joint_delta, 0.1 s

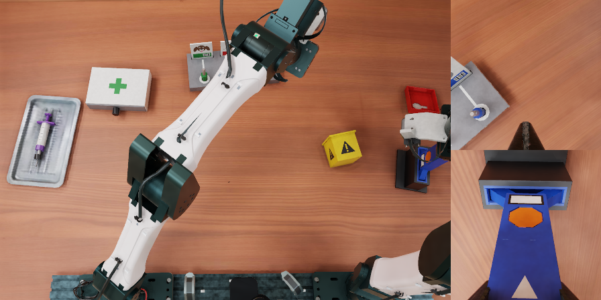R joints -22 94 83 -76 15 -101, 263 -407 169, -5 -25 -97, 98 -20 1, 36. L joints -39 134 135 -54 -2 -3, 469 -112 204, 50 -36 -79, -57 -82 1, 0. Camera 22 29 897, 32 1 -95, -1 -100 -1

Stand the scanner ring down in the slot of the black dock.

R494484478513498494488
